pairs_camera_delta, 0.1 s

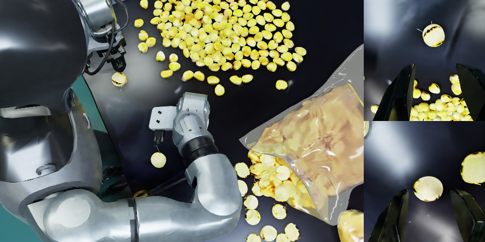R 23 34 711, 0 33 95, 19 -93 32, 42. L -149 -137 689, 0 33 95, -49 -82 28, 42. Camera 704, 0 -32 -95

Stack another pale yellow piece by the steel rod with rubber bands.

R: position x=+1 y=+4 z=+7 rotation rx=-0.2 ry=+0.2 rz=-0.6 grip=-1 | L: position x=+0 y=+0 z=+0 rotation rx=+0.0 ry=+0.0 rz=-0.1 grip=-1
